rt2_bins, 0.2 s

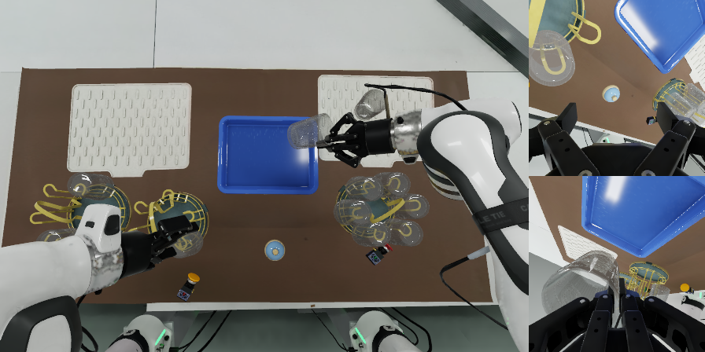R 600 -158 238, 4 77 -63, -90 -25 -37, 8. L 376 164 279, 6 -49 -87, 64 -65 41, 88. Camera 449 -1 856, 12 -2 -99, -1 -100 2

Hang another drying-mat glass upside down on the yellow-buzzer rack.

0 123 145 138 153 128 127 255 141 114 134 101 123 124 0
